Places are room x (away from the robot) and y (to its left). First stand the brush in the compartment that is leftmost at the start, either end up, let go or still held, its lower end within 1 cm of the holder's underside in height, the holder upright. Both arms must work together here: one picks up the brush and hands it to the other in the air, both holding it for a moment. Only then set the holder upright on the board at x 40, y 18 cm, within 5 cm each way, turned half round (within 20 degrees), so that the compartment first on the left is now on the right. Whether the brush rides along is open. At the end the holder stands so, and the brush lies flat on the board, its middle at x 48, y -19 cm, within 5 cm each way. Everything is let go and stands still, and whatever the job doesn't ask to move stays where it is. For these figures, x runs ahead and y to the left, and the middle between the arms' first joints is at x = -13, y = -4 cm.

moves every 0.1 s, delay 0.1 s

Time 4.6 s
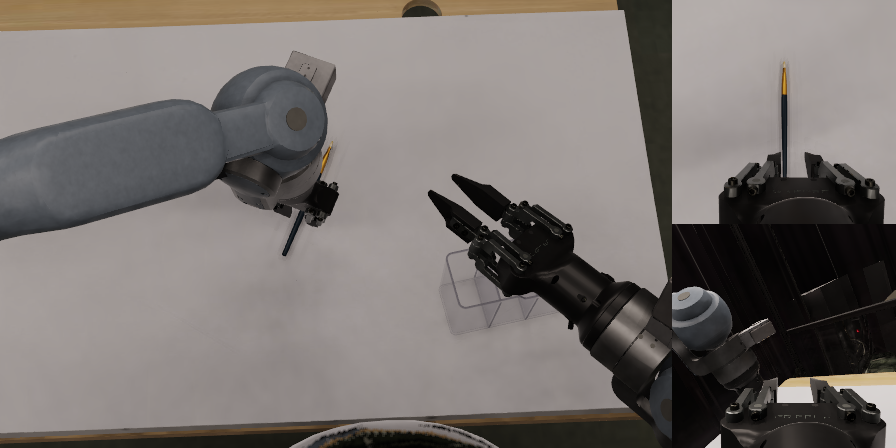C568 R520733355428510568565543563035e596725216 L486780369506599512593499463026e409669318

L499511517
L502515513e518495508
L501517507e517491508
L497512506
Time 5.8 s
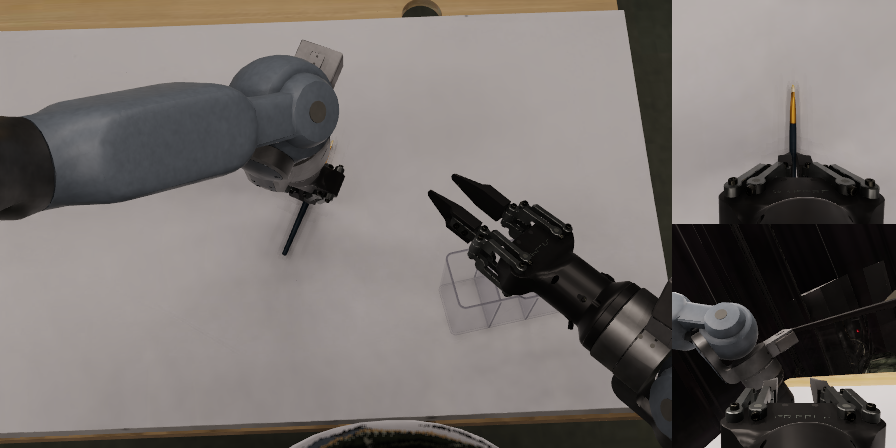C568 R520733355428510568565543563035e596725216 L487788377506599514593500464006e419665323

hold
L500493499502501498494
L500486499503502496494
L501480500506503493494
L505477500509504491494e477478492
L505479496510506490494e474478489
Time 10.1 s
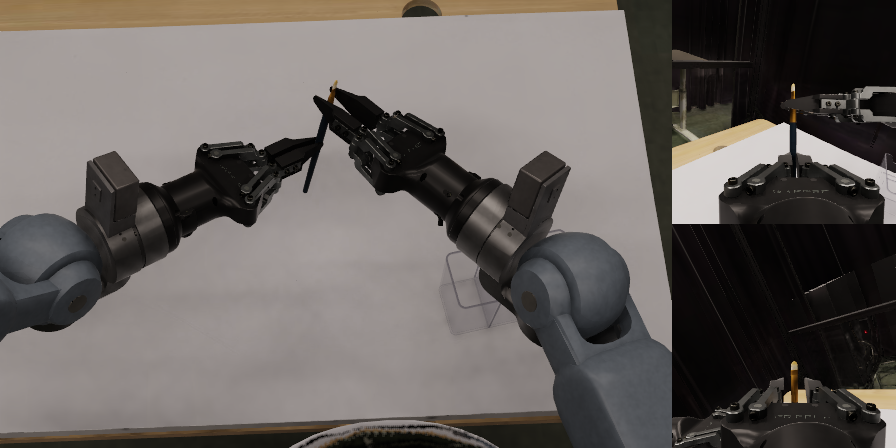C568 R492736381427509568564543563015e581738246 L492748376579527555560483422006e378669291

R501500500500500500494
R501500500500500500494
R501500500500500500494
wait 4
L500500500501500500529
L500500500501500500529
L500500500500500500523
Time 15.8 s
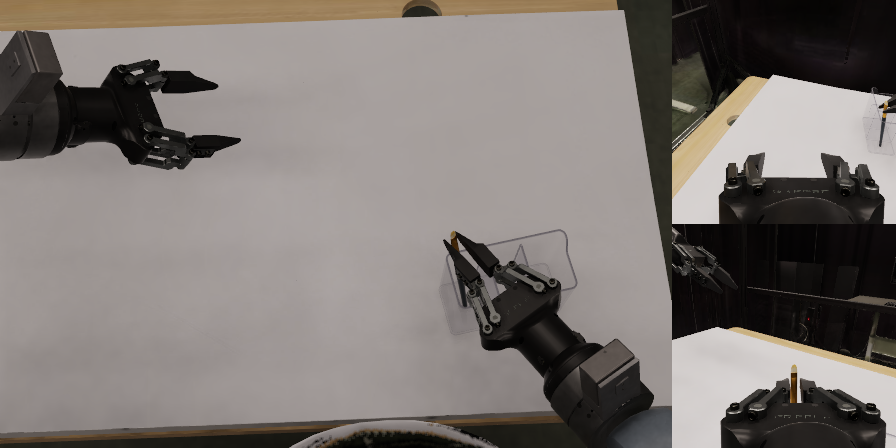C568 R524757352445526579582496557020e604718213 L469740379576557531538501407063e373654285

R499500500499500501506
Re496502498
hold
hold
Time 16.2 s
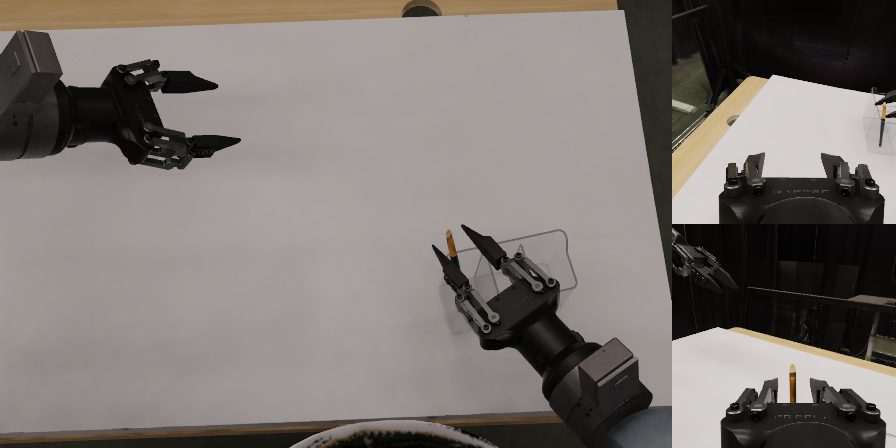C568 R524757352445527579582497557034e603719212 L469740379576557531538501407063e373654285

hold
R505499493
R510496486499501500500
R515495485497503498500
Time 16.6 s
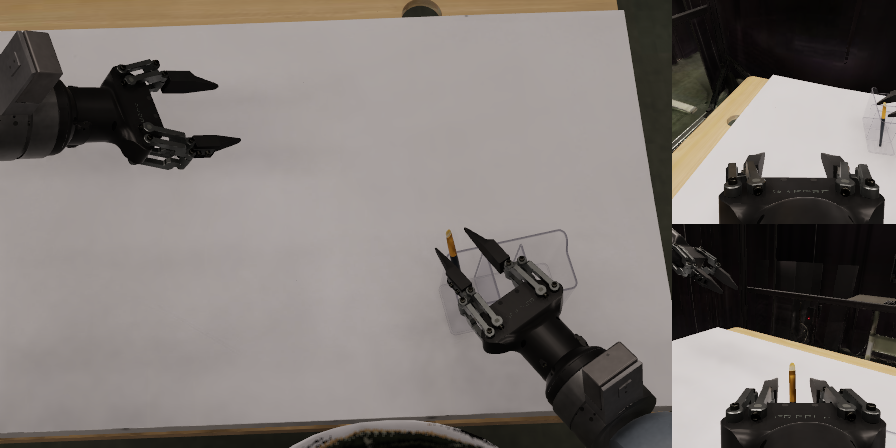C568 R525757350446527579582497557034e604717211 L469740379576557531538501407063e373654285

R518494487495504498500
R519494493492506497529
R521496497490508496529
R520495501489509496520
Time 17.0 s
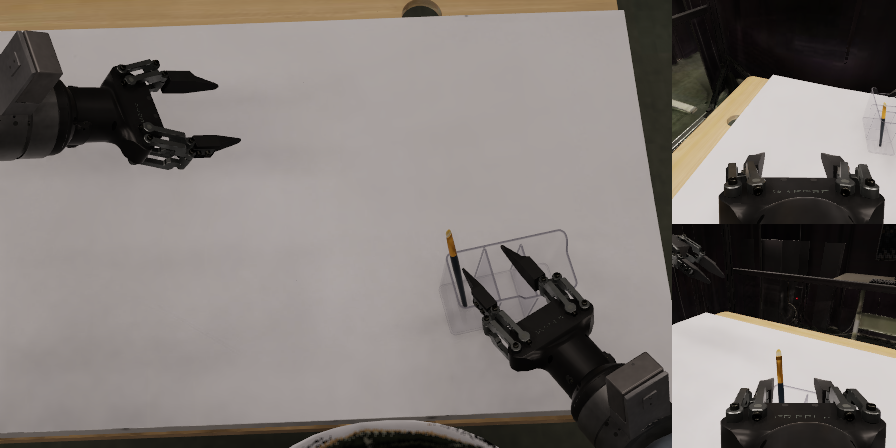C568 R533756346453538580586499551051e606712206 L469740379576557531538501407063e373654285

R521499503488509495505
R519498505488509496500
R518500506489510496500
R510497505494506498500
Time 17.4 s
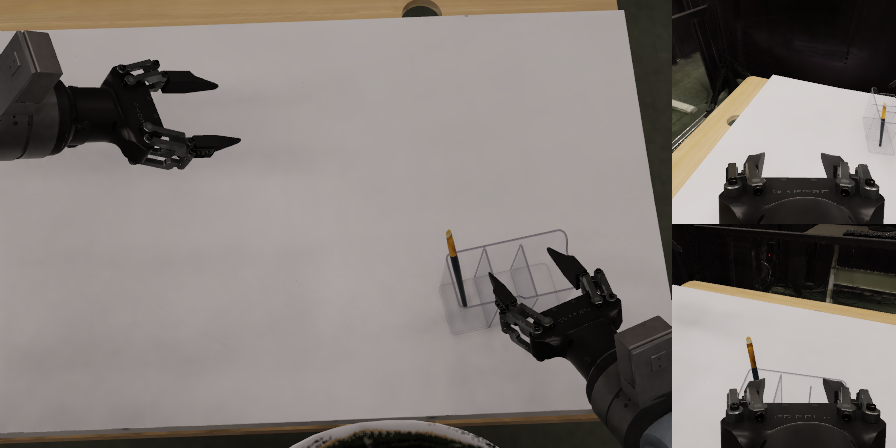C568 R542758346468557576592501538063e606714207 L469740379576557531538501407063e373654285

R508499504495505498500e510501515
R512503503493506497500e527491526
R509503503494504497500
R506502503496503498500
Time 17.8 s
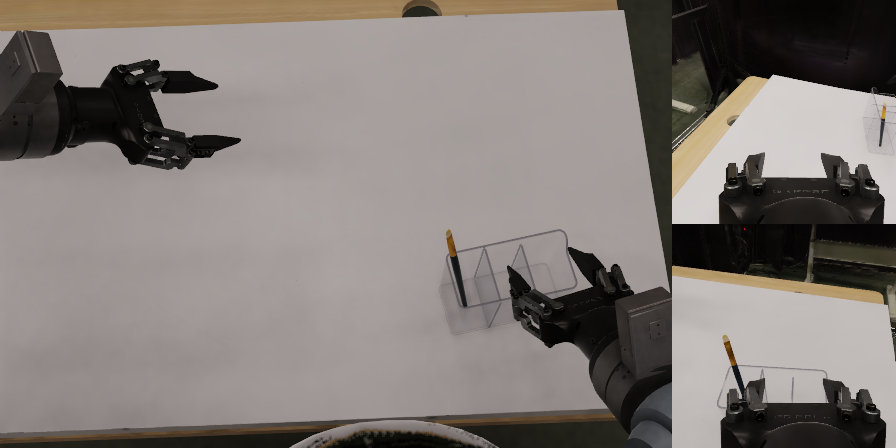C568 R547759347477565572595501530063e610714214 L469740379576557531538501407063e373654285

R505502502496503498500e523486524
R505502501496502498500e522486524
R505501502497502498500
R505502502497503499500
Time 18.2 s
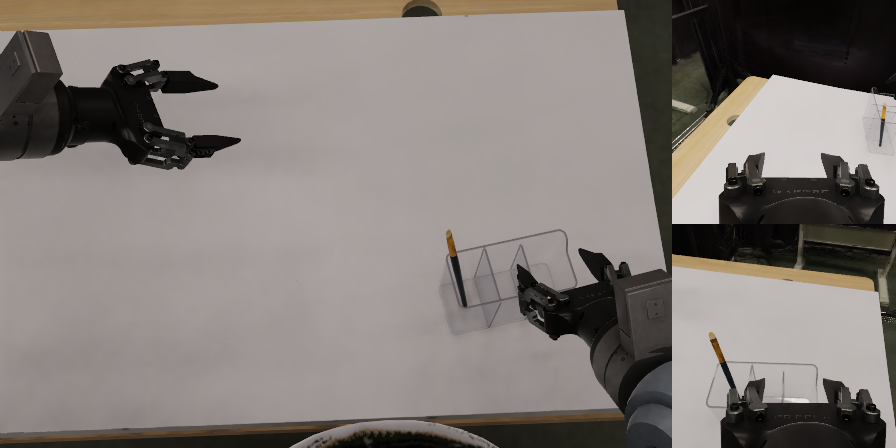C568 R550761348482570569597500526063e619709224 L469740379576557531538501407063e373654285

R505502502496503499500e513490520
R504501502498501499500e515487520
R502499503
hold
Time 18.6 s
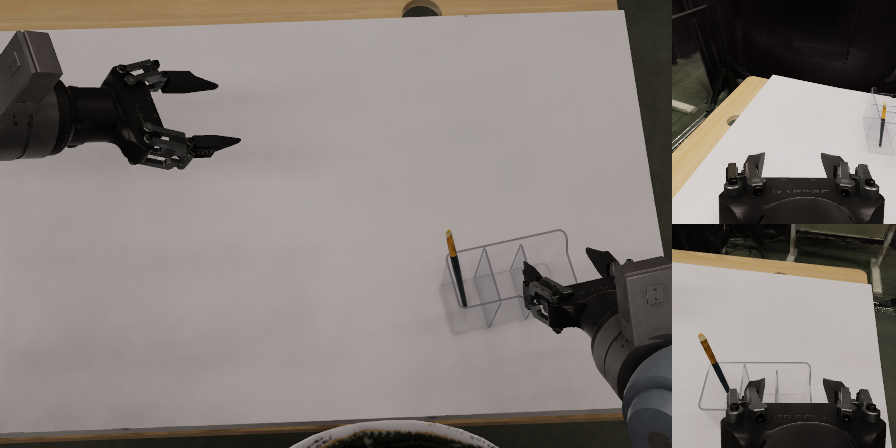C568 R551761348484573567597500523063e622706230 L469740379576557531538501407063e373654285

hold
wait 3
R499509504497500499500
R498517507494501499500
R499521511494501498500e506499534
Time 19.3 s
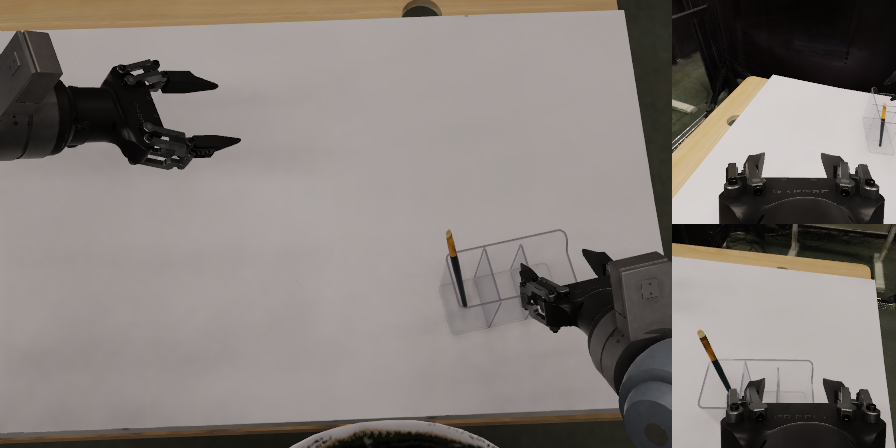C568 R550764349484575564597501523063e622707233 L469740379576557531538501407063e373654285

R500522512494500497500e507495536
R502518510496500498500
R502513508
R500507503499500500460e503496509
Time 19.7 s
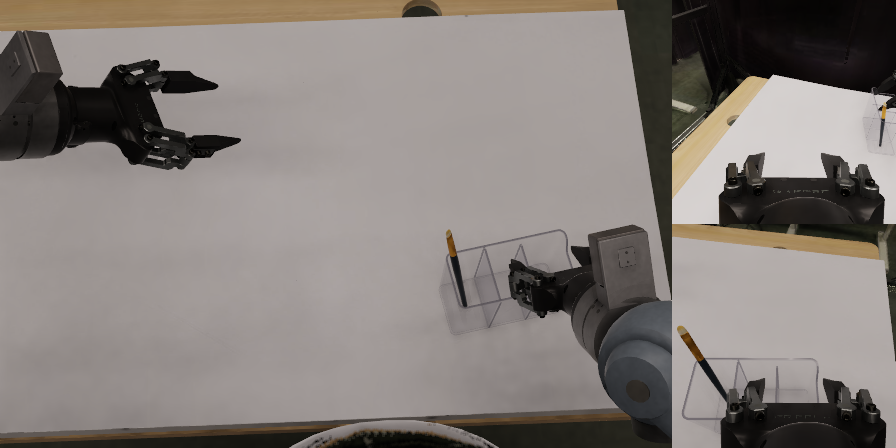C568 R550772353486580559597500523063e624707243 L469740379576557531538501407063e373654285

R500502501500500500460e504494507
R503499502501500499460
R501500500500500499460
R501500500500500499460
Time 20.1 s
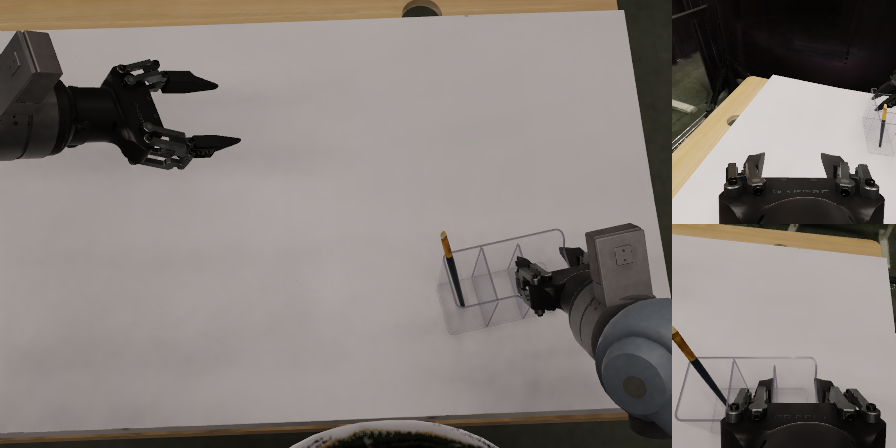C568 R549773353486580558597500523044e624706245 L469740379576557531538501407063e373654285

R501500500500500499460
R497495502500498500490
R492490504500495500490
R482486509500490500490e509485525
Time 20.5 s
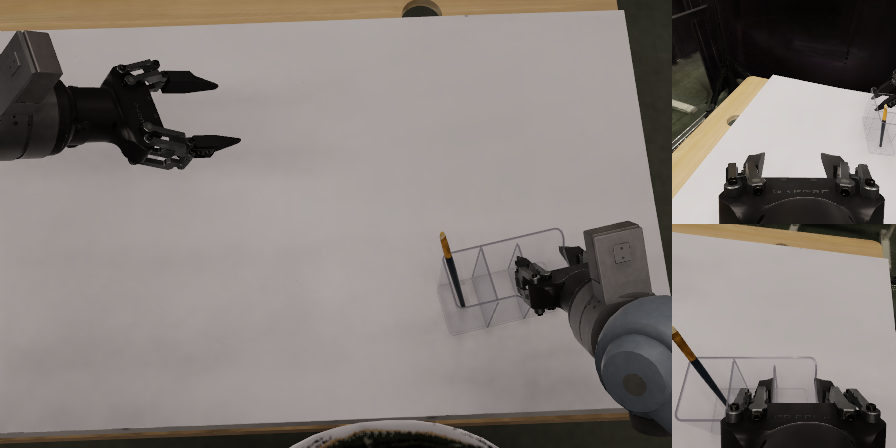C568 R549772353485580558597500525044e624705247 L469740379576557531538501407063e373654285

R473485512501486500490e513476538
R471488517501484500490
R469492517500483500490
R481495513501489499490
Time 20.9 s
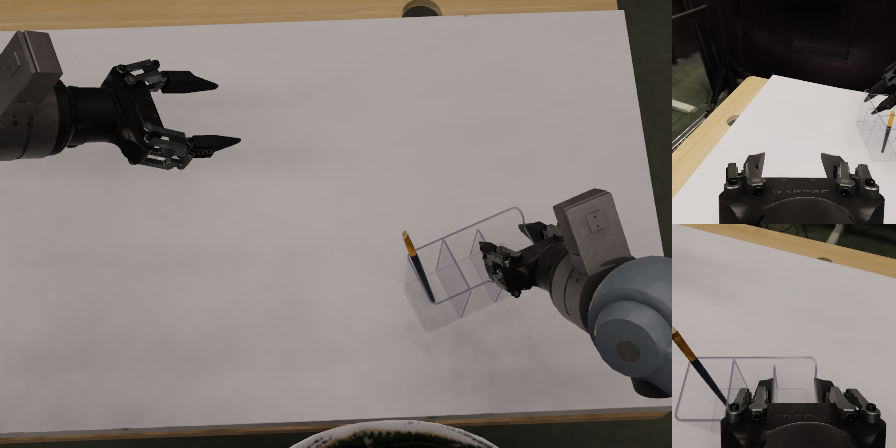C568 R537768357473580553589501545044e627698260 L469740379576557531538501407063e373654285

R482496513501489499490
R472498513500485500490e498482536
R481496514501489500490
R480497514501489500490
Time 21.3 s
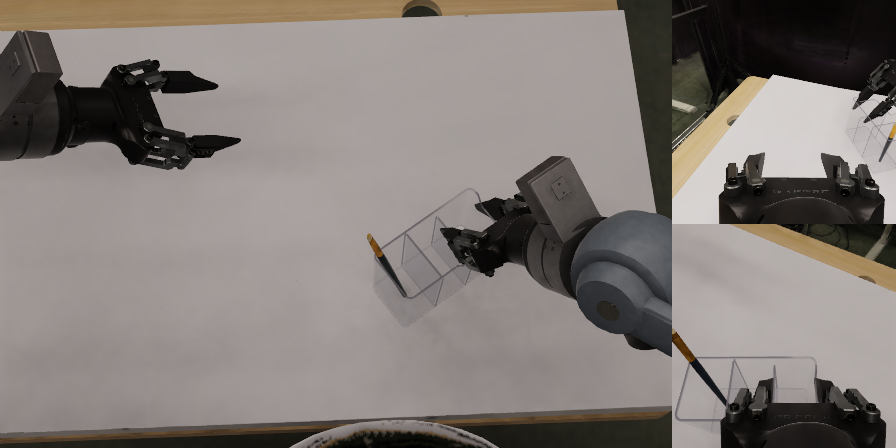C568 R527767362464580547580501560044e627692274 L469740379576557531538501407063e373654285

R471499514500485500490
R478498513501489500490
R481498515501489500490
R472500514500484500490e486489533
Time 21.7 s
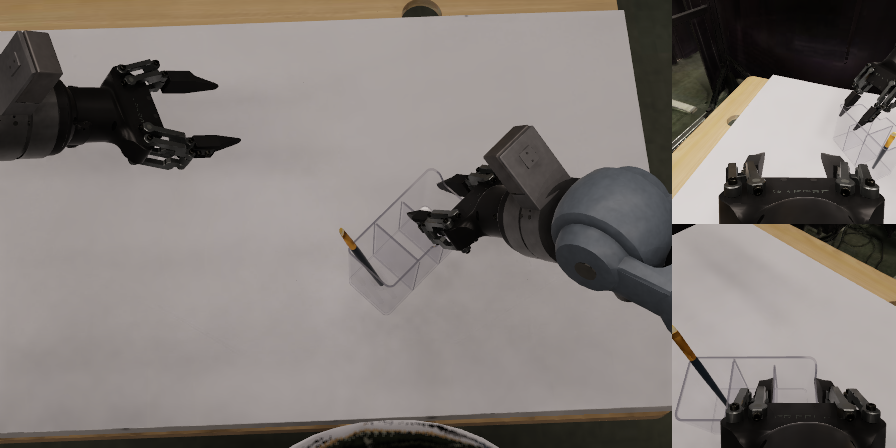C568 R518767366456580540567500574044e624689284 L469740379576557531538501407063e373654285

R478498513501489500490e489485530
R481498515501490499490
R472499513500485500490
R478497513501489500490
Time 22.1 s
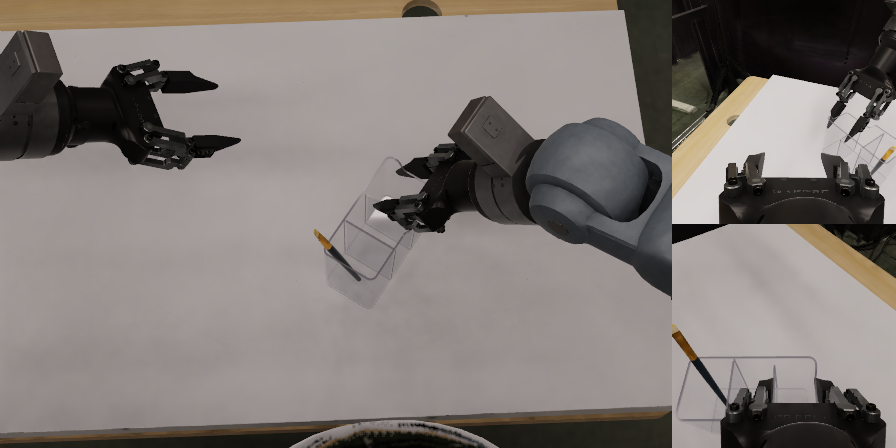C568 R507767369448580530551501586044e618685296 L469740379576557531538501407063e373654285

R481499515500489499490e482484528
R472500514500485500490e474481535
R480497516502489500490
R483502515501489499490
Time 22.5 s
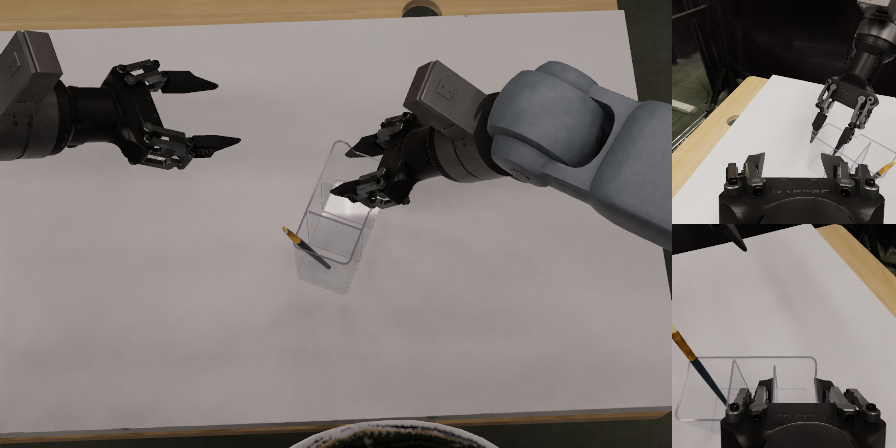C568 R496766374443580520534500594044e609680308 L469740379576557531538501407063e373654285

R474505514500485499490
R477500513500490500490
R482503515500490500490
R476508515500485500490e460494525
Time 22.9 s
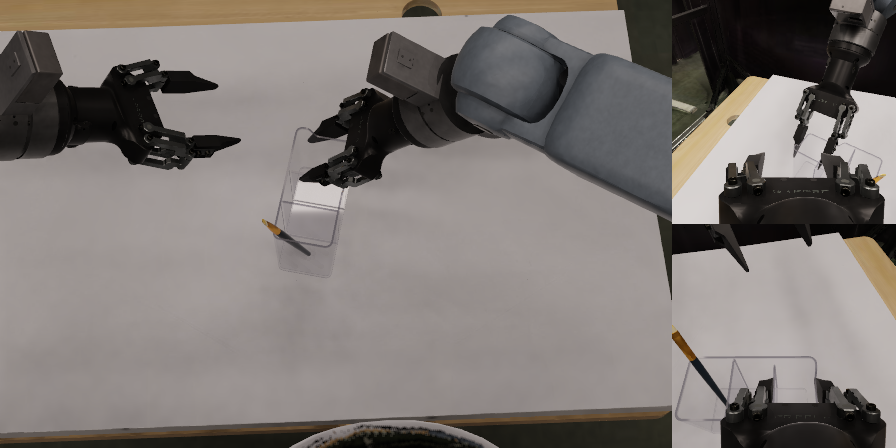C568 R487768378441580509516501599044e598679316 L469740379576557531538501407063e373654285

R481505513501490500490e469495519
R489505514501493499490
R487509511500491499490
R486507508500494500490
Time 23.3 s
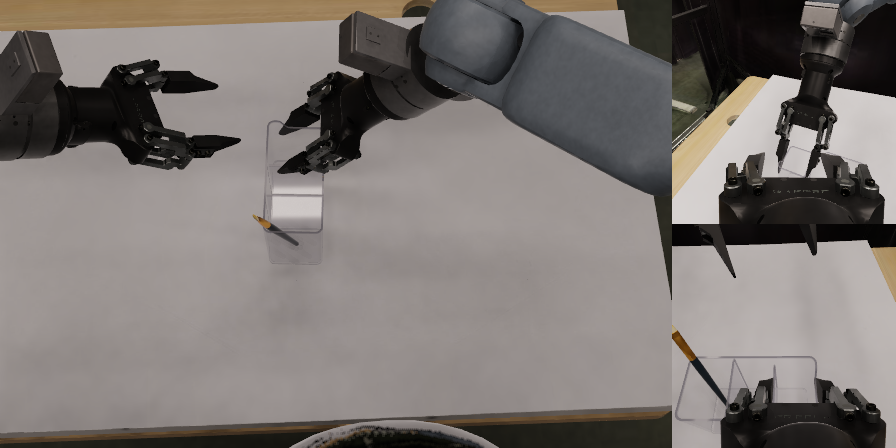C568 R479771381440580499499501600044e586678323 L469740379576557531538501407063e373654285

R496506507
R502504504500500500521
R499501499500499500521
R498500498500499500518
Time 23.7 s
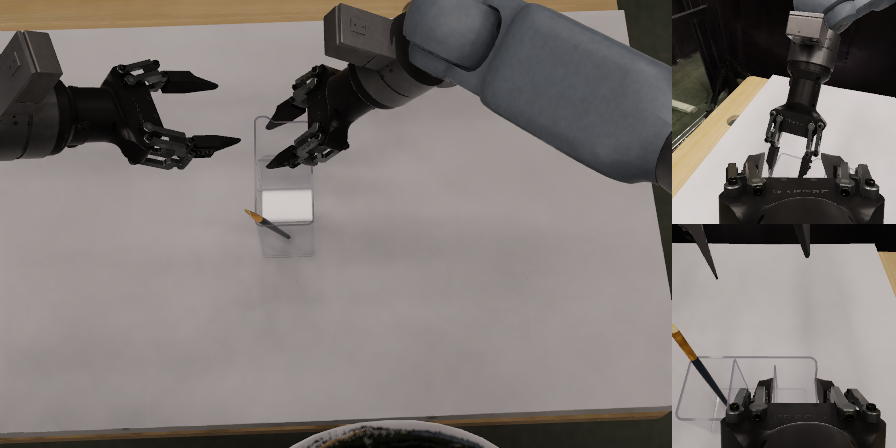C568 R477773384440580498496500600052e580679325 L469740379576557531538501407063e373654285

R498500499500500500505
hold
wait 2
R504490500
R509480500
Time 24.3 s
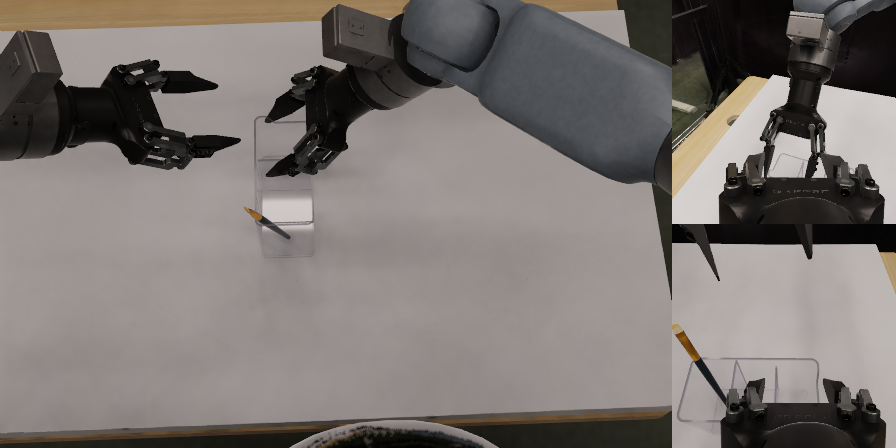C568 R477773383440580497496500600064e581678325 L469740379576557531538501407063e373654285

R512472499502501502500
R510472495503502504500
R506478488504504507500e536505480
R502482484506506510500e539513474
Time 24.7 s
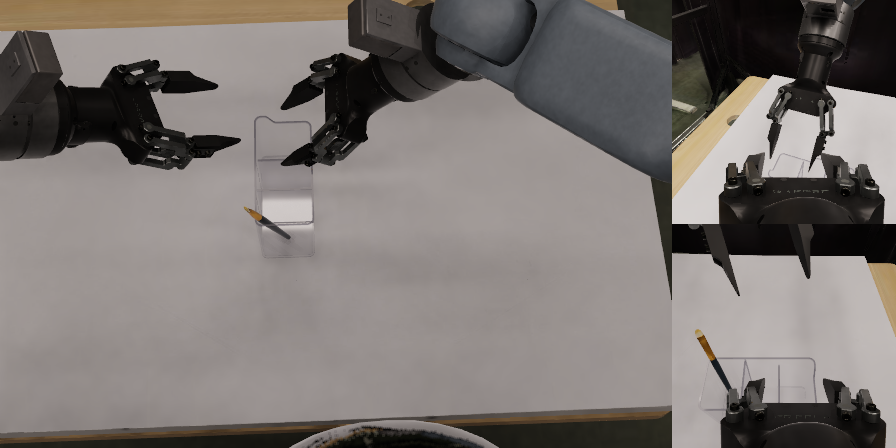C568 R482763383437578502499497600064e591675321 L469740379576557531538501407063e373653285

R500490476507507513500 L504505502499503504500
R497492471508507514500 L508510504498505507500
R496494469508508514471 L511511507498507509500
R496493470508508514471 L510515507498508511500
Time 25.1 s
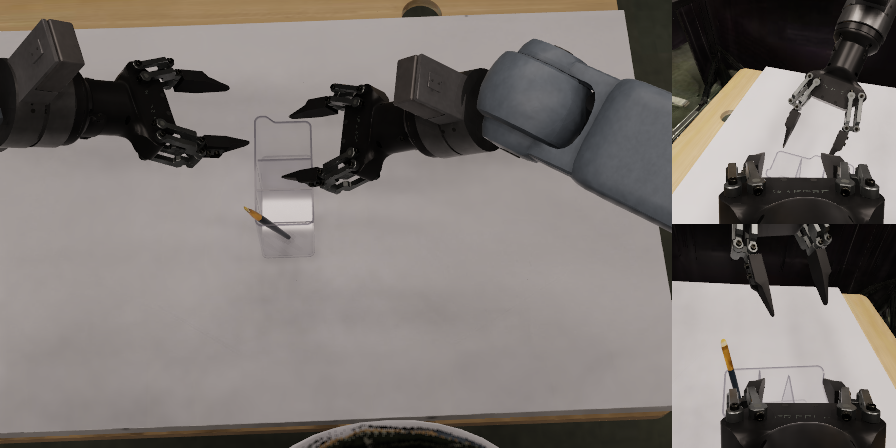C568 R482758376425564519513485598059e606681309 L472743380573563526533501405063e377652290

R497496470508508514481 L510516508499508512500
R498497472509508514500 L508517507498508512500
R498501472508508514500 L506518506498508511500
R499503473507508513500e509525469 L505517507498507511500e522502521
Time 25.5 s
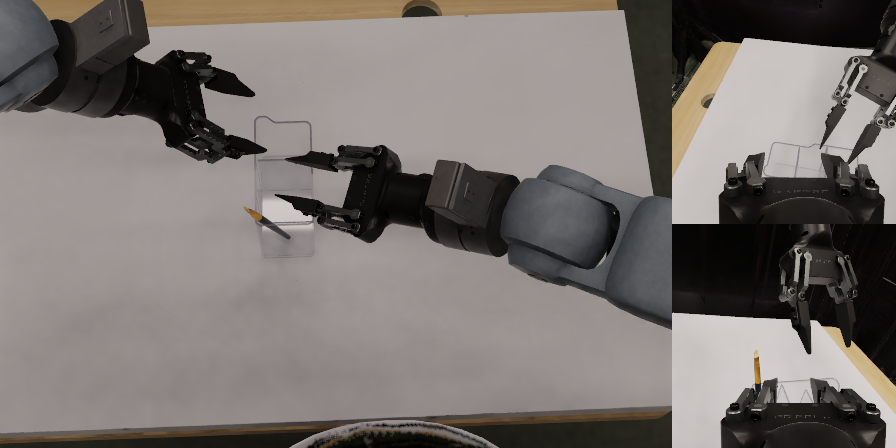C568 R482756366418543537530476593036e615689296 L477750381564576514520502402063e386650301

R500504481503505508500e505518479 L501511504499504507500e512504512
R500502486503504507500 L503509504499503504500
R501498491506505508500 L501513502498504506500
R501505485504505507500 L502512502499504506500
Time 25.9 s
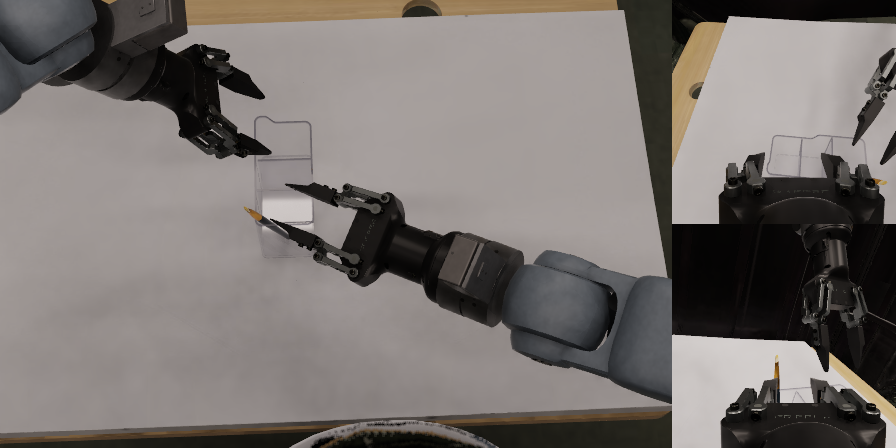C568 R481756359416528547540474588036e618696288 L478755383556582508512501401063e392651308

R501504488503504505500 L500509502499503505500
R499502490502502504500 L499508501499502504500
R500501493502502504500 L500507501500502503500
R500503493502503503500 L499507501499502503500
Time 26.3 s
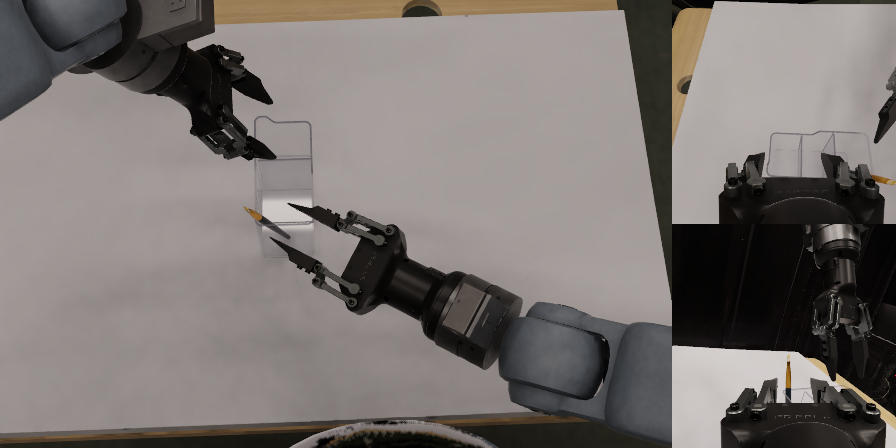C568 R482756355417519552547473584036e617699284 L479758383551586505508501400063e398650312

R501504493502503503500 L500507500499502503500
R500502492502502504500 L501506501500502503500
R501503495501502503500 L500506500499502503500
R500503497 L500504500
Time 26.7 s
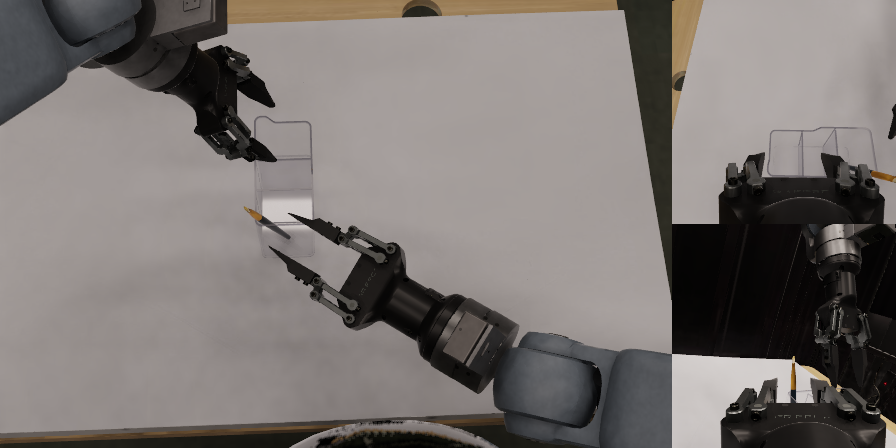C568 R482756353418512556551473581036e617702282 L480760384548588502504500400063e401650314

R500502499 L498502501
L498502500
hold
hold
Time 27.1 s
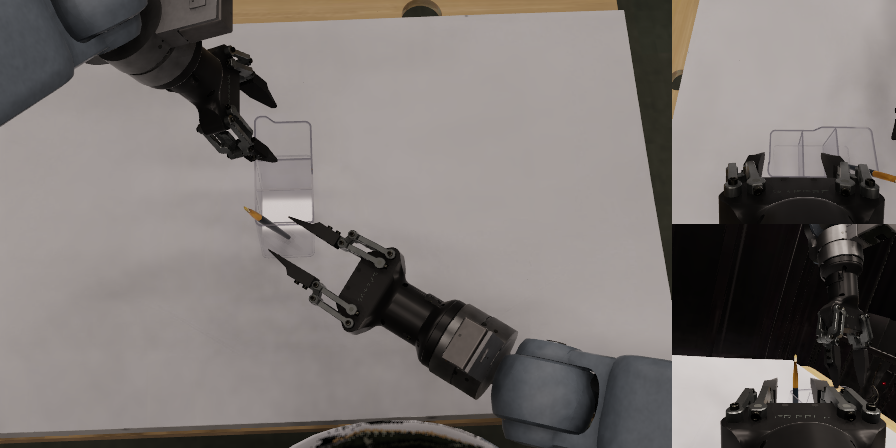C568 R482757352418512556552473581036e616703282 L479761384547588502504500400063e402651315

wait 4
R493501506501500499500 L502509502
R487502513 L505517505
R483501517 L508524504
R483502519501500499500 L508525503
R486501514 L507520501
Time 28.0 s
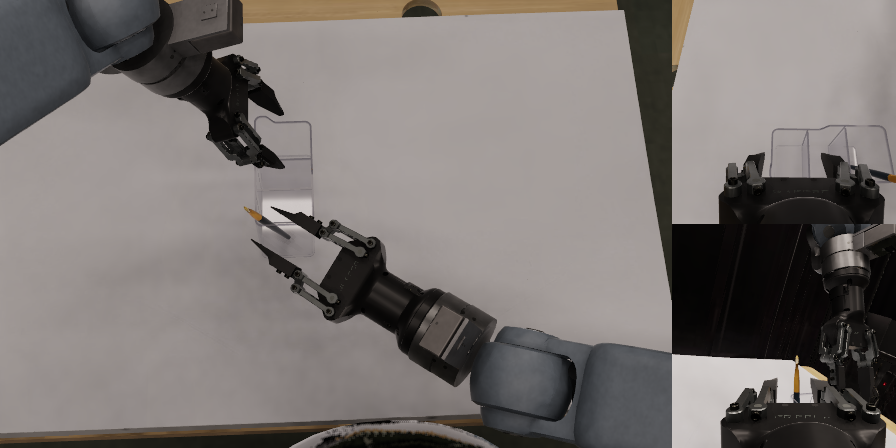C568 R476758356418512556552472581036e612706285 L482768385547588501504500400063e405655317

R491500511 L505515501e502514501
R497500506500500500464 L502507502501499500460e499509499
R499499504501500500464 L502501500500499499460
R500498503501500500477 L502498500500500499460
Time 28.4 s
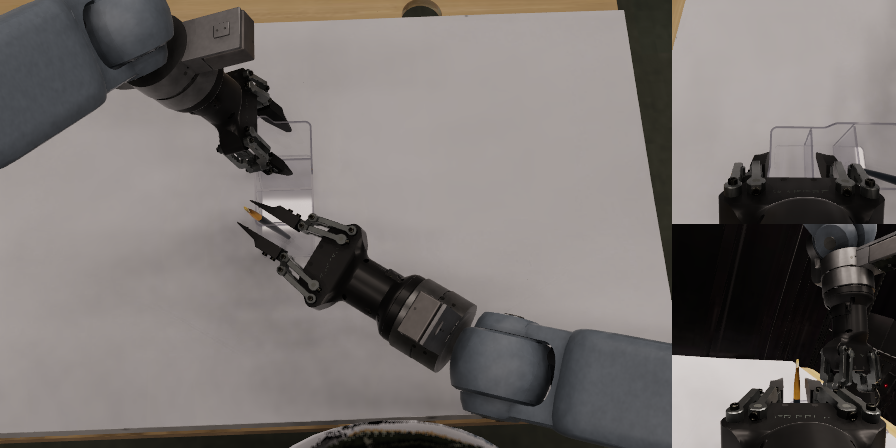C568 R473759359418512556551471581014e609708288 L483774385546589502504500400048e407660318

R500498502500500500495 L503498500500500499460
R500498502500500500495 L502498501500500499460
R500498502500500500495 L502498501500500499460
R500489501 L501498501
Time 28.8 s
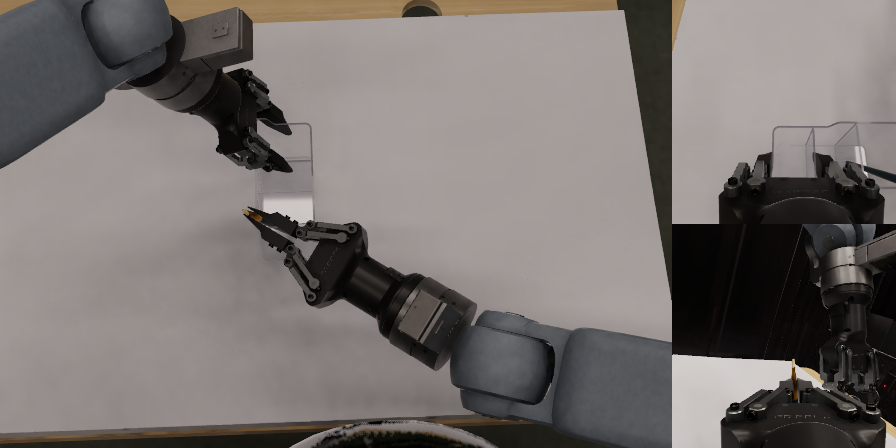C568 R473759360418512556551471581006e609707288 L483774385547588502504500400044e407660317

R500480500
R499468500e510494494
R499463499e510494493
R499470498
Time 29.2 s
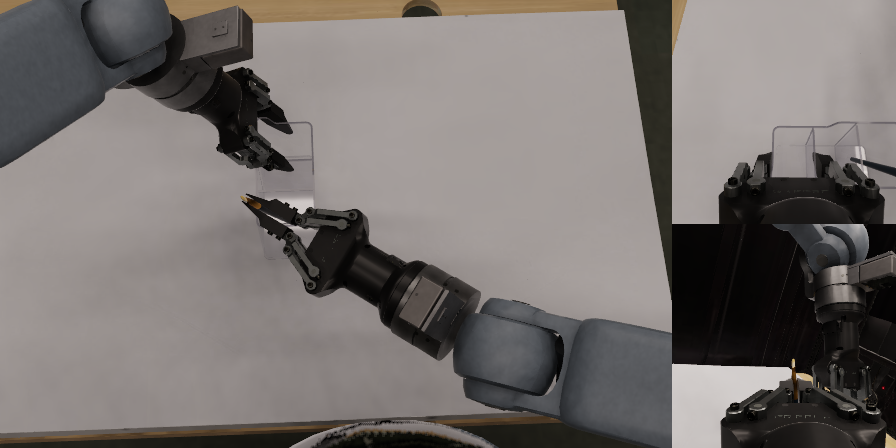C568 R473750360419513557551471581006e611705287 L483774385547588502504500400044e407660317

R498472497
R499471499
R499469500
R499477499
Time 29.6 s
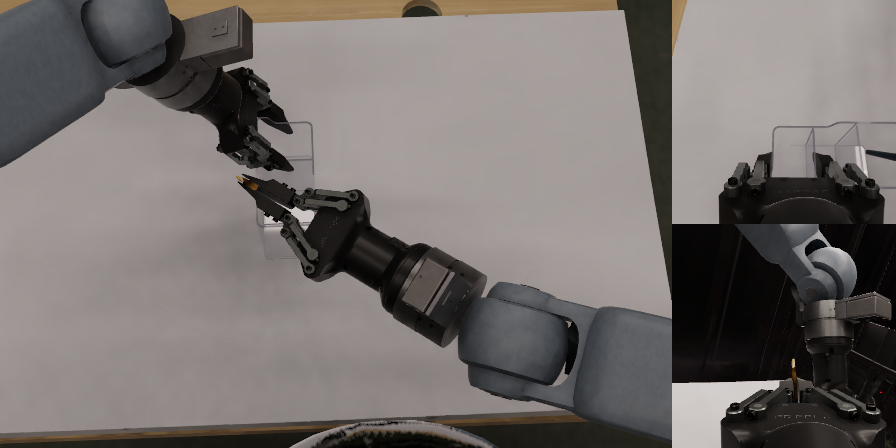C568 R473739360419513557552471581006e614702286 L483774385547588502504500400044e407660317

R499482499 L500498500
R499485499e502500496 L500496500
R499487499e502501496 L501495500
R500491498 L501495500
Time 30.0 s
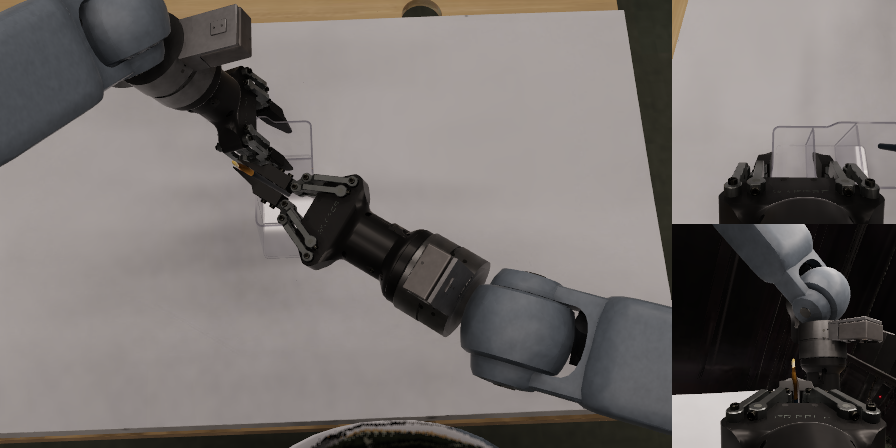C568 R472731360418512556551471581006e616700286 L483773385547588502504500400044e406659317

R500494498 L501496500
R500494500 L500497500
R500493500 L500497500
R500493500 L500497500
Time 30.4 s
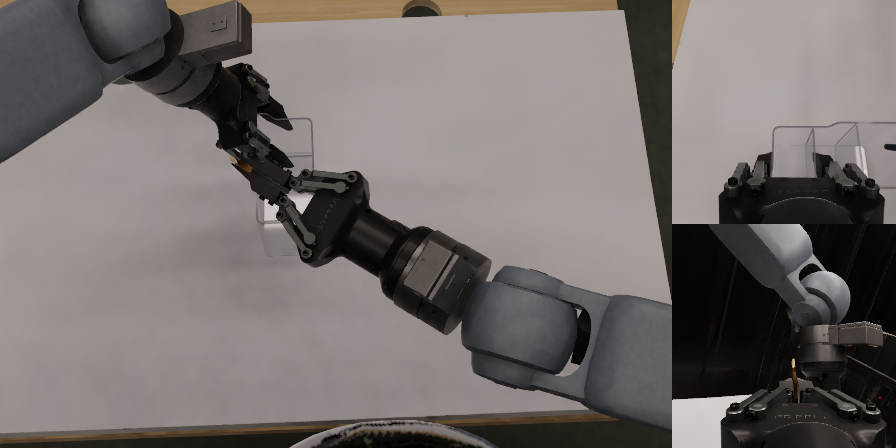C568 R472729360418512556551471581006e616700286 L483772385547588502504500400044e406659317

R500493500 L501497500
R500495500 L501498499
R501498500
hold
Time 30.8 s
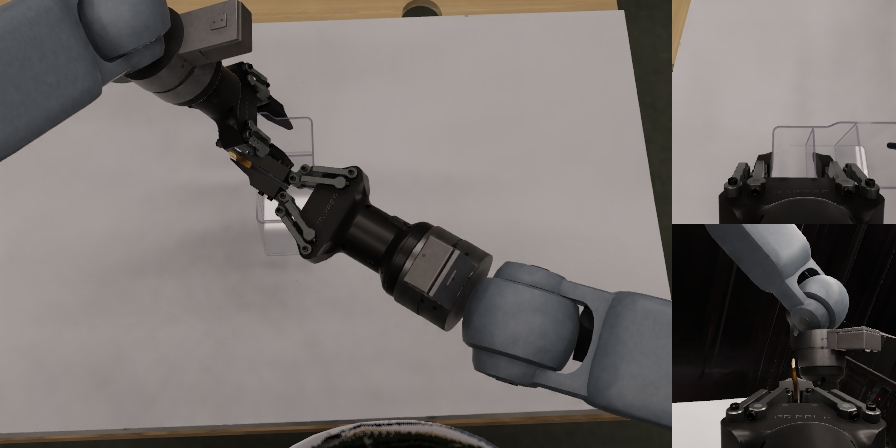C568 R472727360418512556551471581006e617699286 L483771385547588502504500400044e405658317

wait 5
R508503506498499495495 L493497499500494500490
R517505512495498490495 L487495498500488500490
R524503520495498487495 L483494495500484500490
R526504521494497485495 L485493492500483500490
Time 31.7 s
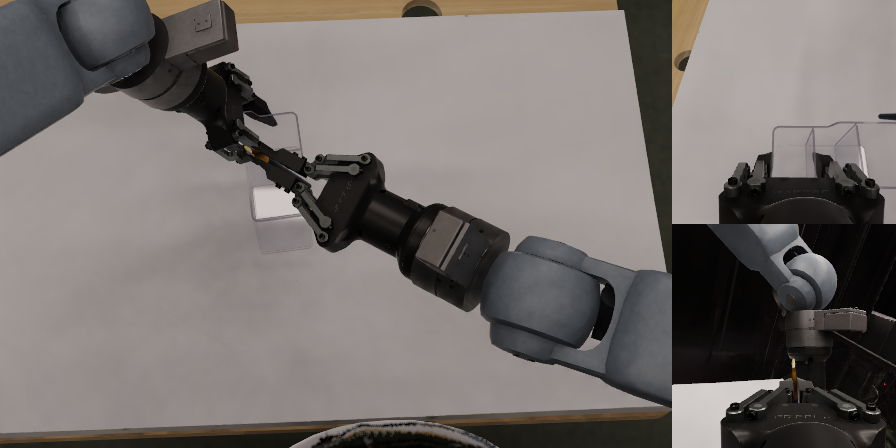C568 R477729363419524553546471584006e619694287 L479770386546588508517500402044e400657313

R527506523494497485495 L484493490500483500490
R528507525494497485495 L484494491500483499490
R527512523493497484495 L484496491499483499490
R526514523494498484495e496489514 L483499491499482500490
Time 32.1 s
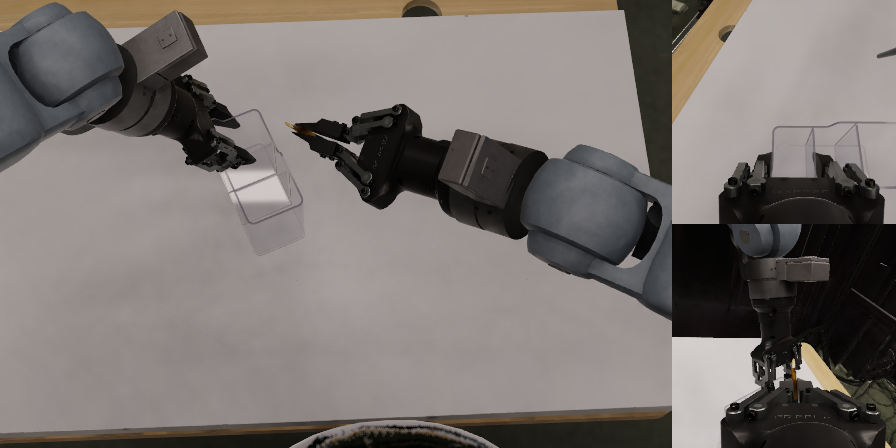C568 R487733370424547545534470589006e621685291 L470767384542588521544501410044e389656305

R523520520494497484495e492492516 L483501491500483500490
R520523518493497485495 L483501490500483499490
R521525519493498484495 L482501491499482499490e487496486
R521527518493497484495 L482501491499482500490e491492489
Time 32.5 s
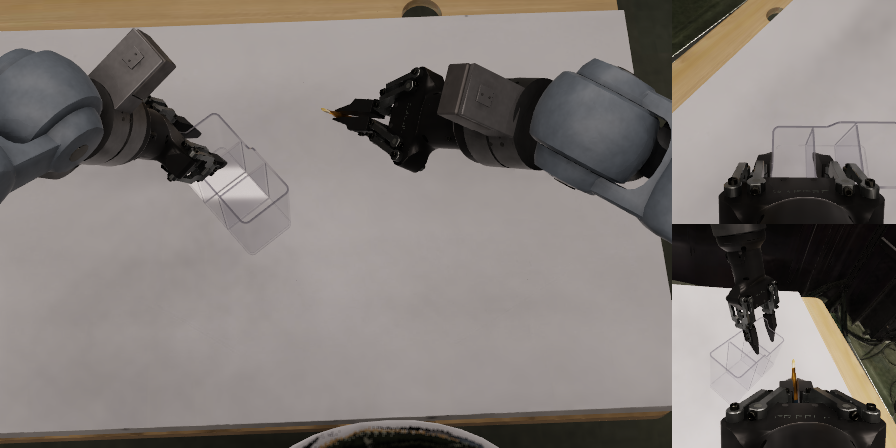C568 R496741377436568535523473593006e618680298 L461767381535588532567500426044e381659297

R521527518493497484495 L481500493500483501490
R522528519493498484495 L481500492500483500490
R521527518493497484495 L482501492500483499490
R522527517493497484495e473478529 L482501493500482499490e494497491
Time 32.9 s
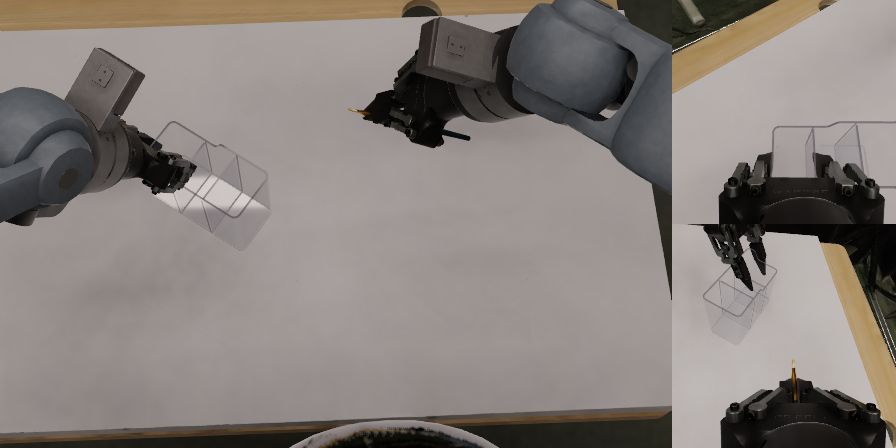C568 R504753383452584524512479597006e610675308 L451766379524588540585501447044e377657291

R521528517493498484495e470478529 L481501493500482500490e496495494
R520529516494498483495 L480500494500483501490
R518531515494497483495 L480501494500482500490
R517532513493497483495 L481502494500482500490
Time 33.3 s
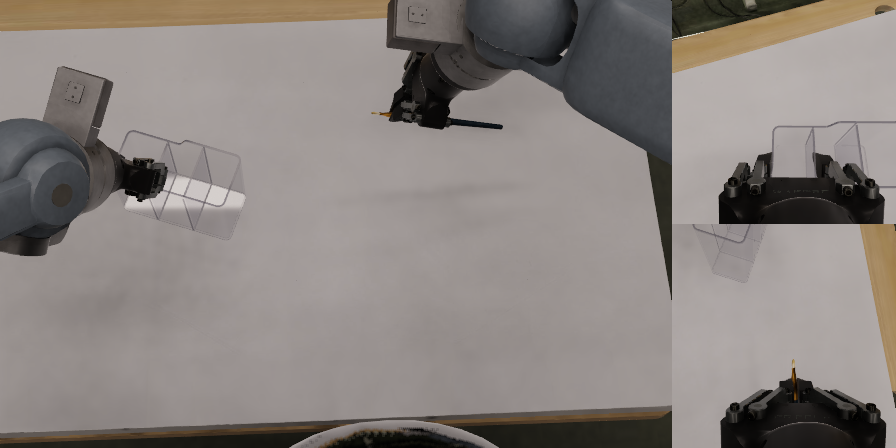C568 R511764388472595513503487599005e596668320 L442766377512588545596501473044e375657288

R516532513493498484495 L482505493500482500490
R515532512494498485495 L482506494500482500490
R514530511496499488495 L482508494500482500490
R511528508497499491495 L482509495500483500490
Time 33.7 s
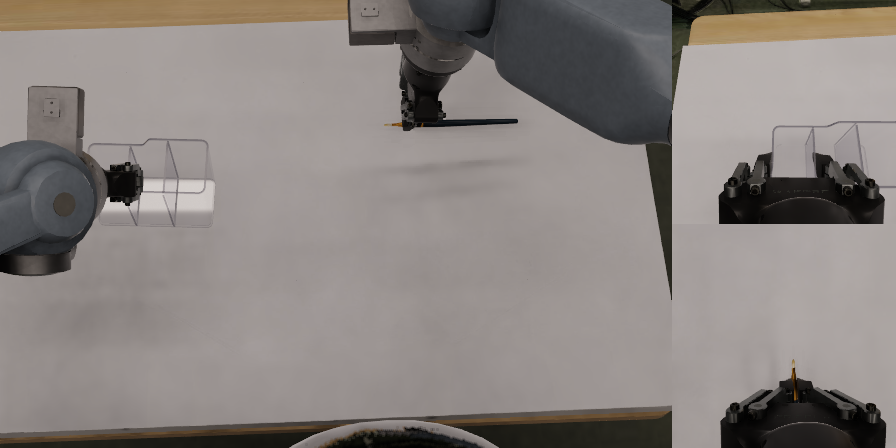C568 R516777392493600503496497600005e579668328 L434768374499588547600501501044e374660287

R509524504498500494495 L486510495500486499490
R505521502499500497495 L490509497500489500490e500512499
R504516501 L494508498500494500490e501511500
R503513500 L498508499500497500490
